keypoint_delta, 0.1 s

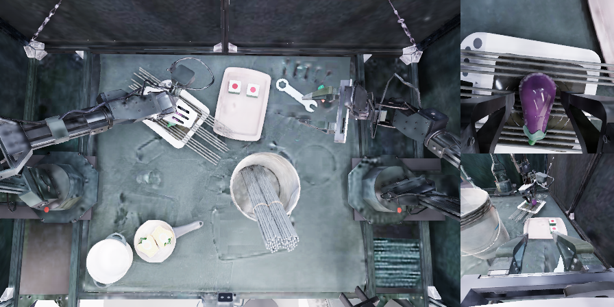R 205 718 197, -93 34 14, 15 -1 99, 52. L -135 827 220, 13 97 22, 87 -1 -49, 51. Camera 882, 2 99 12, 100 -2 0

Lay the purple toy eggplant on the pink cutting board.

R500500500499500495501500504 L500501500494500502505500496
